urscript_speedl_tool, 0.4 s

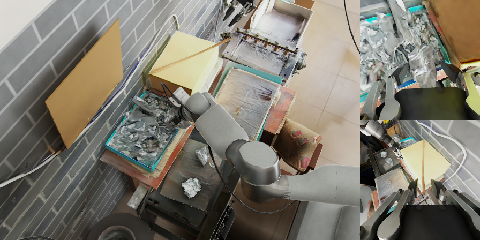R 184 1003 1029, -58 74 -33, -49 0 87, 35. L -11 1231 740, -25 89 37, 71 -9 69, 81. Camera 1301, 0 86 51, 100 0 0

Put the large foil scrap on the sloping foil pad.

speedl(in_tool([0.000, 0.000, 0.000, 0.00, 0.00, 0.00]), a=5) # right
rq_move(164) # right
speedl(in_tool([0.001, 0.000, 0.001, 0.00, 0.00, 0.01]), a=5) # left
rq_move(211) # left
